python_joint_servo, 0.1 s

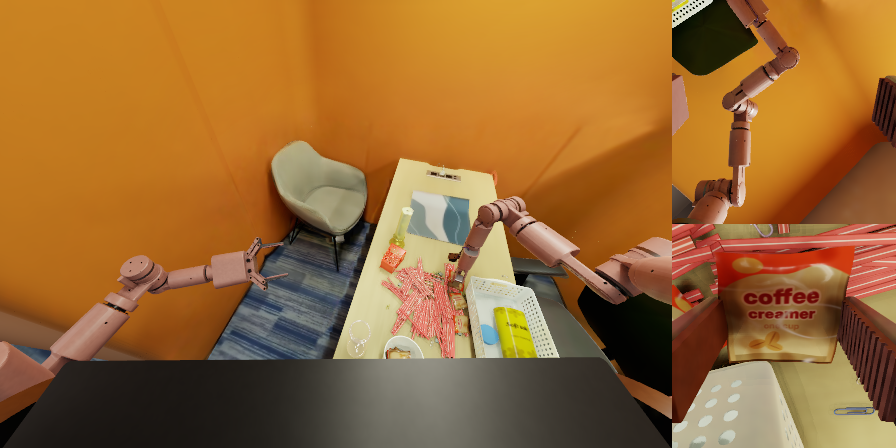R joints -60 56 70 -66 42 91 -44, 477 -468 48, -5 -12 -99, 86 -51 2, 53. L joints -81 -85 94 -106 -101 58 -59, 408 140 284, 22 -98 0, 80 18 57, 81. Torso joints 188. Base. Camera 60 0 795, 69 0 -73, -1 -100 0
right.servo_j([-1.050, 0.971, 1.220, -1.158, 0.737, 1.594, -0.766])
right.gripper.move(0.053)
left.servo_j([-1.405, -1.488, 1.635, -1.843, -1.765, 1.016, -1.024])
left.gripper.move(0.081)
torso.move(0.188)
base.move(0.000, 0.000, 0.000)

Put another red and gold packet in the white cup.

right.servo_j([-1.022, 0.966, 1.219, -1.203, 0.745, 1.649, -0.738])
right.gripper.move(0.047)
